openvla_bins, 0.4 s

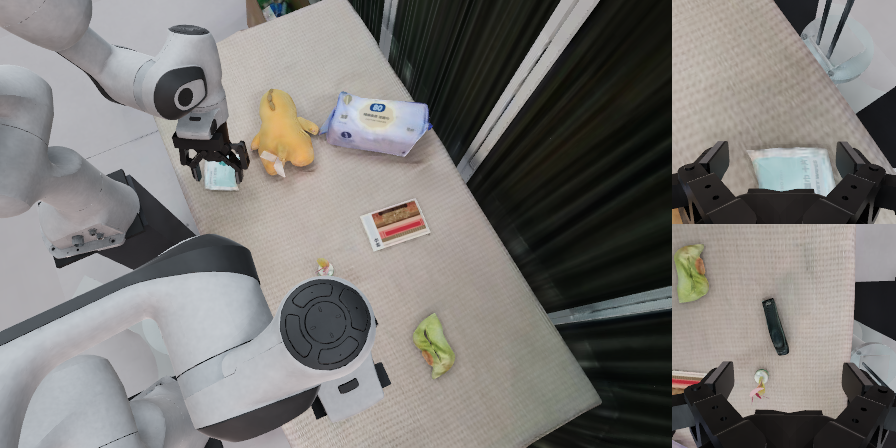R -14 172 647, -2 30 96, -91 38 -14, 85. L -266 -103 993, -3 72 69, -100 -7 3, 85. Camera 968, 0 -30 -95

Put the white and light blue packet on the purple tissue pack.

128 128 128 128 128 128 255 128 135 134 128 128 128 255
